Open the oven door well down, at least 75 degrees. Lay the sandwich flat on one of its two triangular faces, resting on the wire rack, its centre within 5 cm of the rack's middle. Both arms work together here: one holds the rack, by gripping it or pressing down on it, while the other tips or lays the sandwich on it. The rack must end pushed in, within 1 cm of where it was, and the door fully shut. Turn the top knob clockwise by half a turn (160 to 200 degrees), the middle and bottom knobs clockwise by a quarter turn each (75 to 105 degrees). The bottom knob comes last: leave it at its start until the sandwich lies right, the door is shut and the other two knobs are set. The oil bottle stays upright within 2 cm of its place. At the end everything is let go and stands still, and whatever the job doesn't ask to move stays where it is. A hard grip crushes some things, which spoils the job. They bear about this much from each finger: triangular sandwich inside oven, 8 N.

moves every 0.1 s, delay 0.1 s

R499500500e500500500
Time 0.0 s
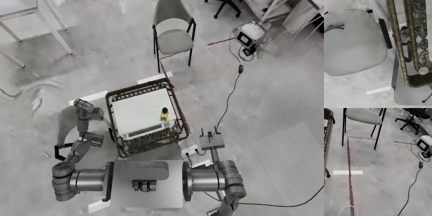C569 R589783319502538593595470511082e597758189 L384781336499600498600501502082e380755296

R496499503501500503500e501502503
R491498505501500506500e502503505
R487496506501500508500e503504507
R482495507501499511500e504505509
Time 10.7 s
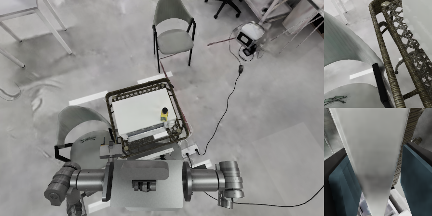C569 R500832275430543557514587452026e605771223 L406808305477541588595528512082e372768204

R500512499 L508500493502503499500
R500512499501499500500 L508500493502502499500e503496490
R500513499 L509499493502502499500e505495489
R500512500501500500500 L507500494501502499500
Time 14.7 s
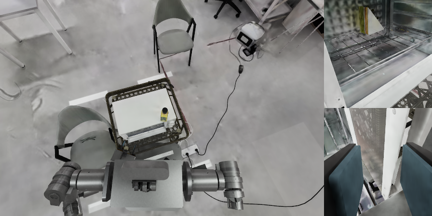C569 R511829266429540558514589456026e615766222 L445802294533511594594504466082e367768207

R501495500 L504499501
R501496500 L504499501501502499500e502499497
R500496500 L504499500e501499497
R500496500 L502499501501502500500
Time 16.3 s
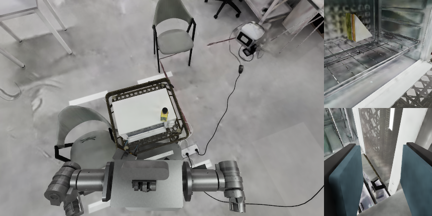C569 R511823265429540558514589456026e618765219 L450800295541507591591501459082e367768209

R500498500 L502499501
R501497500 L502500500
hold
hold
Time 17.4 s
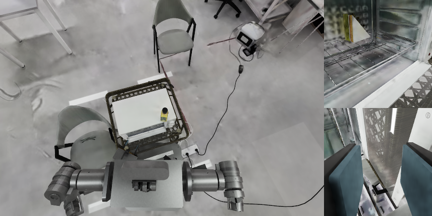C569 R509823273432539562514590458026e613767221 L451800295542506590591501458082e367769210

R471495582507513497500e449521529
R468490582505512497500e446517533
R468486576504512497500e446512534
R470485563502510497500e450506531
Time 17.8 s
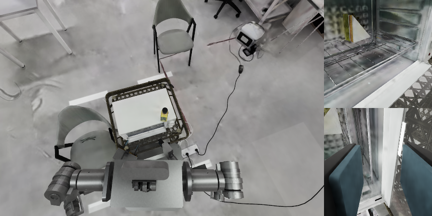C569 R498822306448537577512592464026e594774233 L451800295542506590591501458082e367769210

R475485546501506498500e461502524
R484490526500503499500e477500514
R494496510e491500506
R498499502
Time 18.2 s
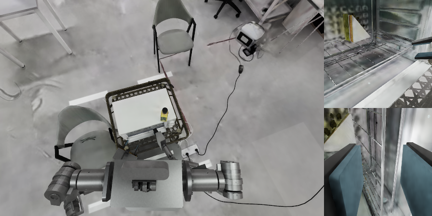C569 R490817323455537581512592464026e580776242 L451800295542506590591501458082e367769210

hold
hold
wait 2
R498503505500500500494
R495506509500500500494
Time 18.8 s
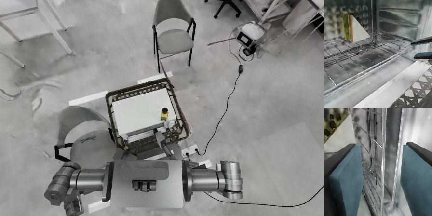C569 R490818324456538581512592464025e579776242 L451800295542506590591501458082e367769210

R495505509
R495504509501500500493
R494504511501500501494
R493504512
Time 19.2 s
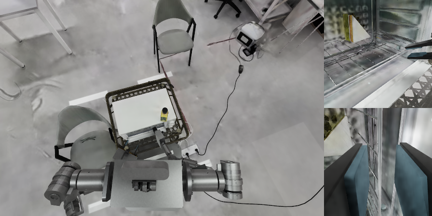C569 R488820328456537582512593464017e577775246 L451800295542506590591501458082e367769210

R496502507
R496503507
R494505510
R493504512
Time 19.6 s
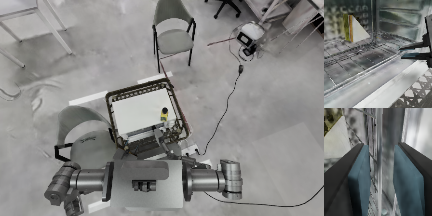C569 R486822331456537582511593464015e574774250 L451800295542506590591501458082e367769210

R496502507
R499500502500500499493
R500500500500500500493
R500500500500500500491
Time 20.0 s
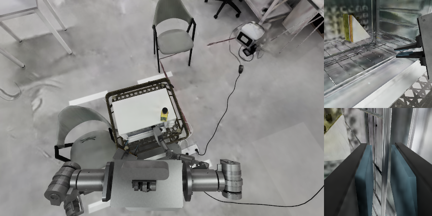C569 R485823334456537582512593465011e572774252 L451800295542506590591501458082e367769210

R500500500499500500492
R500500500500500500492
R500500500500501500495
hold
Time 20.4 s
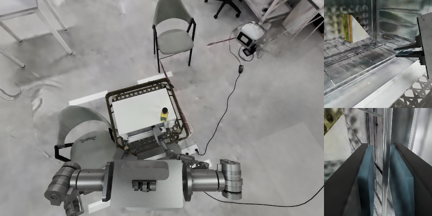C569 R484822334456537582512593465010e572774252 L451800295542506590591501458082e367769210

R500500498e503500504 L504500504499501500500
R501500497e504500503 L507500507498501499500
R502500495 L507498507
R503500493 L507499506499499499500
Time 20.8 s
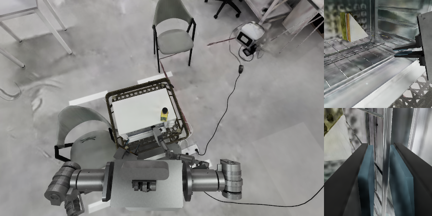C569 R485822333456537582511593464010e572774253 L453800296543507590590500457082e368769210

R504500490 L507499507498499499500
R504501487 L508499508
R505501486 L507499508498500499500
R505501486 L507499508
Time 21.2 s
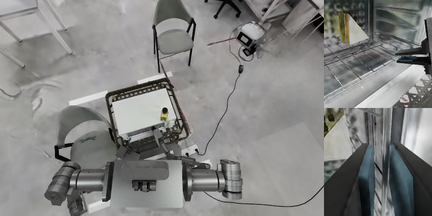C569 R486822329456537582511593465010e574774250 L456800299543509590590497457082e371770211

R503501492 L504499505e509500496
R503501492 L505499505499499499500e510500495
R504500488 L506500506497499499500
R505501486 L508499508497499499500
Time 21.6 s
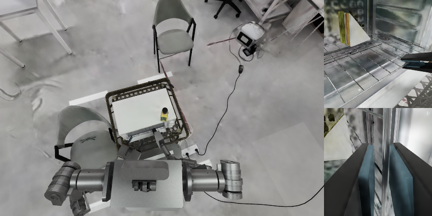C569 R487822325456536582511593465010e577775247 L459800301542511590591496458082e375771210

R505501487 L508499508
R504501492 L505499505
R504501492 L504499505499500499500
R504500488 L506500507498500499500
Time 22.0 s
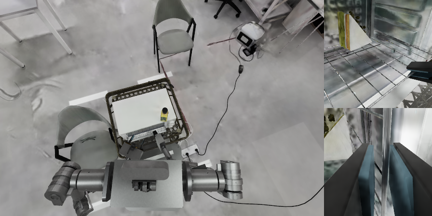C569 R489822320456537582511593465009e579775243 L461799304542512590591494459082e379772210

R504501486 L508499508498499499500
R505501486 L508499508498499499500
R503501492 L504499504
R503501492 L504499504499500499500
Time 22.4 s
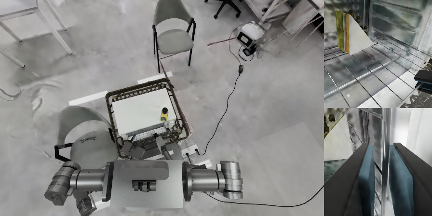C569 R491822315456536582511593465009e581776240 L465799306542514590591491459082e383773210

R504500488 L507500506498500499500
R505501486 L508499508
R505501487 L507499508498499499500
R503501492 L504500505
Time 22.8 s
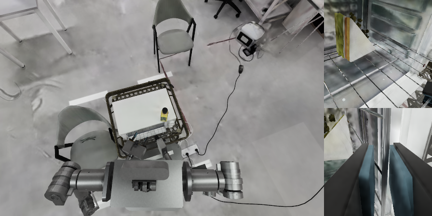C569 R492822310456536582511593465009e583776237 L467799309542516590591489460082e386773210

R502501493 L504499504
R503500491 L505499505499500500500
R503501490 L505500506498500499500
R503501491 L504500505
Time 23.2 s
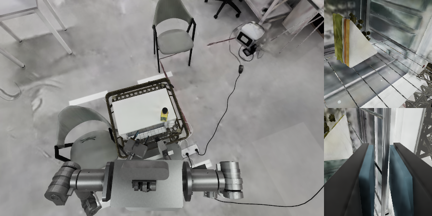C569 R493822307456537582511593465009e584776235 L469799311541518589591488460082e389773210

R503501492 L504499504
R503501493 L504500504499499500500
R502500495 L503500503
R502500495 L503500503e500502505
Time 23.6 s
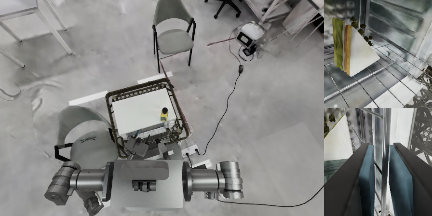C569 R494822304456537582511593465009e585775233 L471799313541518589591487461082e392773211

R502501495 L503500503499500499500e499502506
R502501495 L503499503
R502500496 L502499502
R501500496 L502500502
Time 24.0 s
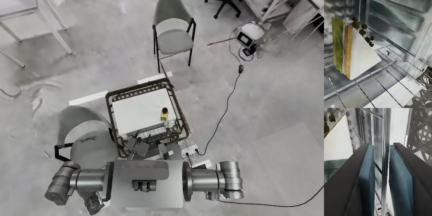C569 R495822302456537582511593465009e586775232 L472799314541519589591486462082e393774212

R501501496 L502500502
R501501497 L502500502499500500500
R501500497 L502499502
R501500497 L501500502
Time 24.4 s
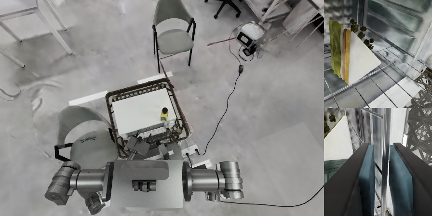C569 R495822301456537582511593465009e586775231 L473799315541520589591485461082e394774212

R502501498 L501500501e498502505
R501501498 L501500501
R501500497 L502499501
R501500497 L501500502499500500500
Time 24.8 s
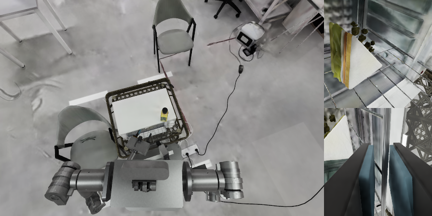C569 R496822299456537582511593465009e587775230 L474799315541520589591485462082e394774213

R501501498 L501500502
R501500498 L501499501
R501500498 L502499501
R501501498 L502500501e498502506
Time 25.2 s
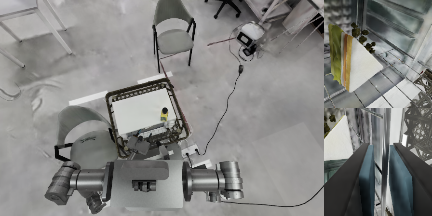C569 R496822299456537582511593465009e587775229 L474799316541521589591485462082e395774213

R501501498 L501500501499500499500e497502506
R501500498 L501500501
hold
hold
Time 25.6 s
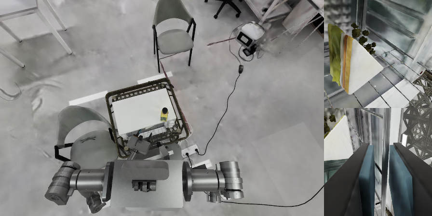C569 R496822298456537582511593465009e587775229 L475799316541521589591483462082e395775215

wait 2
L501500506506499498500
L502499512513499495500
L503499511512500496500
L503500511510500497500
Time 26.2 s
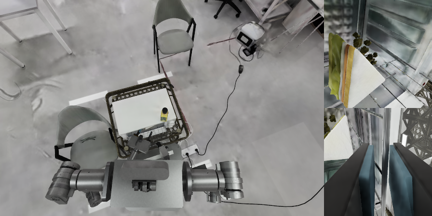C569 R496822298456537582511593465009e587775229 L475799319540510591591483462082e392777224

L502499513511499495500
L501499512510500496500
L499500512506499498500
L497500513504498499500e507500509
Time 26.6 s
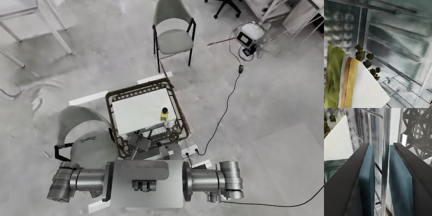C569 R496822298456537582511593465009e587775229 L475799324540495592590484460082e392779236

L496499514503498499500e507500509
L497500510
L497500509501499499500
L495500512502498499500
